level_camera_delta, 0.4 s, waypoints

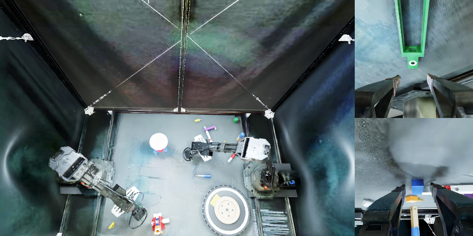R 221 1222 392, 46 86 21, -34 -5 94, 36. L -262 1176 111, -29 92 24, -64 0 -77, 41. Camera 1238, 2 90 44, 100 -2 0

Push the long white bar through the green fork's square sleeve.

R502501500501501500464 L498508502500500500501
